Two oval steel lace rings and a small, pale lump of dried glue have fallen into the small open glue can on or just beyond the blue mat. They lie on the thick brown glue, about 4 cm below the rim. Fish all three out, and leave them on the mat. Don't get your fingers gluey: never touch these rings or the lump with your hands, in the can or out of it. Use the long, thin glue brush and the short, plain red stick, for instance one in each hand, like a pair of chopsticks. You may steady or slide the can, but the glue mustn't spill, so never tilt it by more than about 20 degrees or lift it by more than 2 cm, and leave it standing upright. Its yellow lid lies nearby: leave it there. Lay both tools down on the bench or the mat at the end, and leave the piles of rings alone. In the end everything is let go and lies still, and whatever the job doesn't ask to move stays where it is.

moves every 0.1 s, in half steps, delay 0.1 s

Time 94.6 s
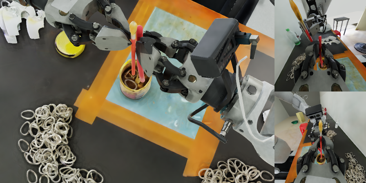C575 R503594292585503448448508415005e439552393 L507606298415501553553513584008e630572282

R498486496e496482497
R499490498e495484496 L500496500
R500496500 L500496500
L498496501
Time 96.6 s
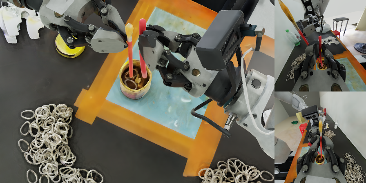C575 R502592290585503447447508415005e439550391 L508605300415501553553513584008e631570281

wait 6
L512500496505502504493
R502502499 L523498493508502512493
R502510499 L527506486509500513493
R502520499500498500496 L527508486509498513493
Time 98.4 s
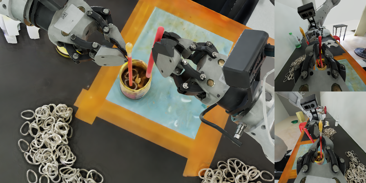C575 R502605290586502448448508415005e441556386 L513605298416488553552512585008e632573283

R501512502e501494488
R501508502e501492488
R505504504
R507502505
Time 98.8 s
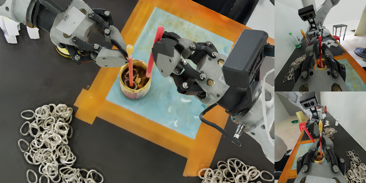C575 R502606290586503448448508415005e441556385 L513605298416488553552512585008e632573283

R508502507
R506502508
R506502508
R508502507
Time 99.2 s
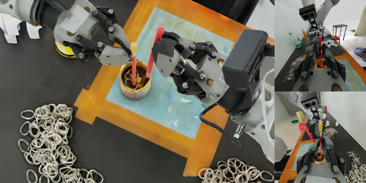C575 R504606291586502448448508415005e441556385 L513605298416488553552512585008e632573283

R497504499
R490504494
R488502490
R490502489
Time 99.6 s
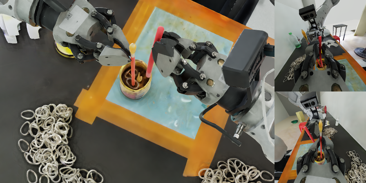C575 R503606290586503448448509415005e441556385 L513605298416488553552512585008e632573283

R489500488
R489500488
R495486496e497484495
R502472504e491476505
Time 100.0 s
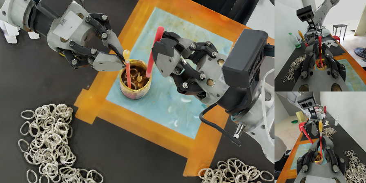C575 R501606288585503448448509415005e441555384 L513605298416488553552512585008e631573283

R504462507 L492500502
R500464504 L487500505
R499470503 L487498505
R499476503 L488498502
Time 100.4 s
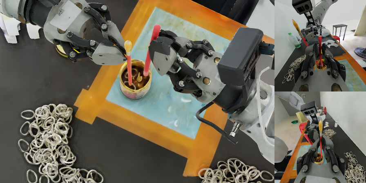C575 R501599288586503448448508415005e440551385 L512606299416488553552512585008e630573283

R498478501 L487498500
R500480500 L488496499
R500484500 L490496498
R501490502 L492496497
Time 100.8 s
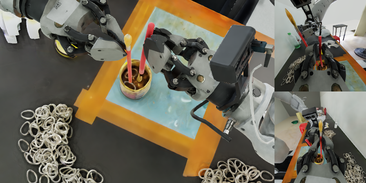C575 R502595288586503448448508415005e439549386 L510606300416488553552512585008e629574283

R499490503 L490496498
R501488502 L488496499
R500486500e496484497 L485496501
R500490500e498484496 L488496499
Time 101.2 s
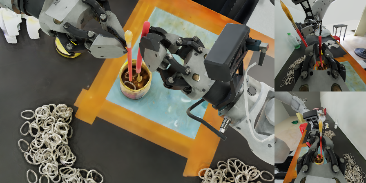C575 R501593289585502448448508415005e439548387 L508606301416488553552512585008e628574283

L494494497
L497496495
L497496495
L498496496
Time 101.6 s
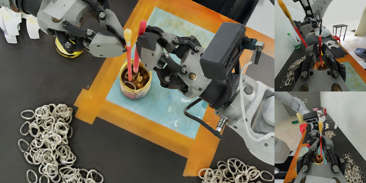C575 R501592289586503448448508415005e439546387 L507606301416488553552512585008e627575283

L498496496
L499496498
hold
hold
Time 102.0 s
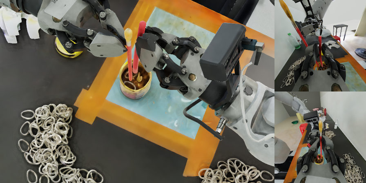C575 R502592289586503448448508415005e439546387 L507605300416488553552512585008e626575283

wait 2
R499506503500504500495 L501506497500506500493
R497514504500510500495 L500514496499510498493
R498532505500510500495 L497532495499510498493
R499544507500508500495 L499542498499508498493
R500534504 L500534500
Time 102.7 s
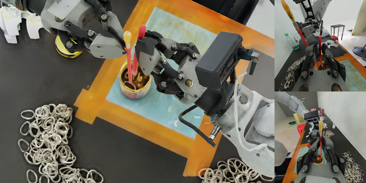C575 R501597289582502443443507418005e439548388 L507610300420488559558512581008e622575283

R499530503 L500530500
R500528500 L498530501
R498530501 L499532503
R499524503 L501526502
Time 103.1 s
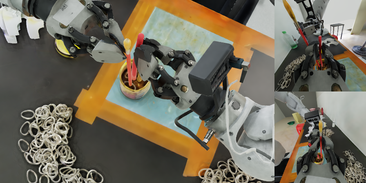C575 R501602289582502442443507419005e439551387 L507615299420488559558512581008e618577284

R498520501 L501522502
R500518500 L501520502
R500514500 L502516504
R501512502 L502514504
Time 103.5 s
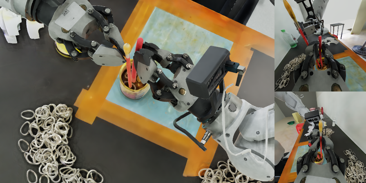C575 R501605289582502442442508419005e440552385 L507617299420489559558512581008e617578284

R498512501 L502514504
R498514501 L502514504
R498514501 L502514504
R501508502 L502510504
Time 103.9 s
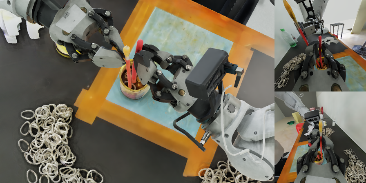C575 R501606289582502442442507419005e440553385 L507619299420489559558512581008e616578285

R501504502 L502508504
R501504502 L501506502
R499504503 L499506503
R499504503 L500506504
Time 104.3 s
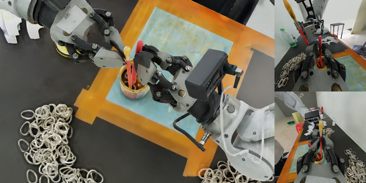C575 R501606289582502442442507419005e440553385 L507619299420489559558512581008e616579285

R499504503 L502504504
R498504501 L501504502
R500504500
R500504500
R498504501
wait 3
R501500502 L503500501
R499498503 L504498498
R500498504 L500498496
R503500505 L498498492
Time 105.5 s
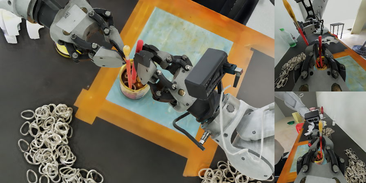C575 R501606290582502442442508419005e440553385 L507620300420489559558512581008e615579285

R506500508 L494500489
R506500508 L494500488
R505500506 L495498491
R504498503 L498498492
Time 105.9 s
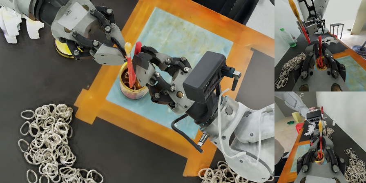C575 R502606290581502442442507419005e440553386 L506619299420488559558511580008e614579285

R504498503 L499498494
R502498504 L499496494
R501496502 L499496494
L499496494
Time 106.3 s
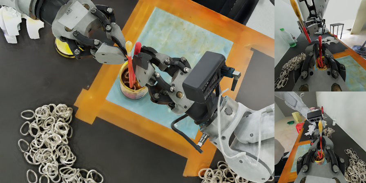C575 R502606291582503442442507419005e440553386 L506619298420489559558512580008e614579285

R502496499 L499496494
R500496500 L498494496
R500496500 L498494496
R500494500 L499494498
